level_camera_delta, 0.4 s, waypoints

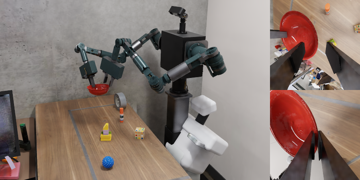R -287 632 1820, 29 88 -38, -58 48 66, 4. L -174 579 1720, -27 95 16, 76 31 -57, 41. Camera 914, 0 34 94, 100 0 0

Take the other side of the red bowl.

R500502502499500500496 L492534506500500499499
